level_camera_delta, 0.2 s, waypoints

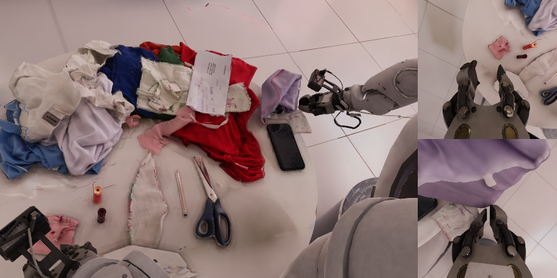R 559 823 720, -59 77 25, 40 1 92, 5. L -75 655 142, -45 82 34, 61 0 80, 40. Camera 822, 24 81 53, 96 -28 0

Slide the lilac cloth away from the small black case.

R493494506500502500499 L499500499499500499502
